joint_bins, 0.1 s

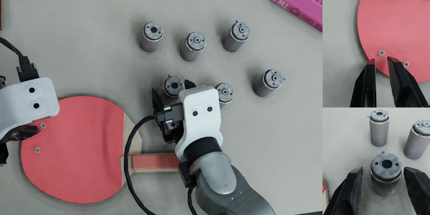R joints -17 -49 27 -14 54 17 -20, 347 -146 35, 89 23 -40, 24 -97 -1, 47. L joints -77 52 -73 0 -52 44 -33, 301 49 33, 12 -48 -87, -97 -24 0, 13. Camera 147 -3 733, 24 -17 -96, -6 -98 16

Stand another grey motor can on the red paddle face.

127 129 128 130 127 127 129 129 128 126 128 129 128 129 130 41
